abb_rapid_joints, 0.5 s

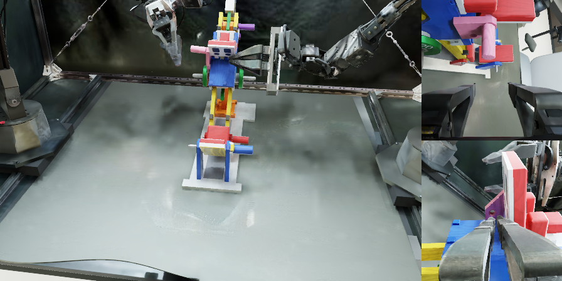R joints -29 2 50 -35 -58 -26, 129 -27 218, -1 100 0, 70 0 71, 0. L joints 45 5 14 -52 82 46, 127 106 217, -63 -49 -60, -70 3 71, 39. Camera -745 -87 587, 82 11 -56, 13 -99 0
T_ROB_R: MoveAbsJ [-29.4,2.2,50.1,-35.5,-58.0,-26.0], vmax, fine, tool0;
T_ROB_R: g_MoveTo 0.0;
T_ROB_L: MoveAbsJ [45.2,4.9,14.0,-51.5,81.9,46.4], vmax, fine, tool0;
T_ROB_L: g_MoveTo 39.5;

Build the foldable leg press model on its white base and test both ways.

T_ROB_R: MoveAbsJ [-29.0,2.2,50.4,-35.3,-58.0,-26.3], vmax, fine, tool0;
T_ROB_L: MoveAbsJ [49.6,0.3,18.1,-56.8,80.5,49.3], vmax, fine, tool0;
T_ROB_L: g_MoveTo 27.2;
